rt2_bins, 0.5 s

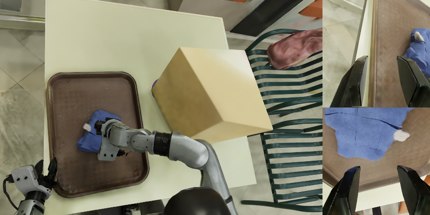R 308 102 104, 35 11 -93, 11 98 15, 41. L 204 260 65, 85 -18 -50, 10 -87 48, 35. Camera 136 212 870, 28 -36 -89, -6 -93 35

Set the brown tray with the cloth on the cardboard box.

0 131 126 127 129 126 128 123 128 128 128 128 128 128 150
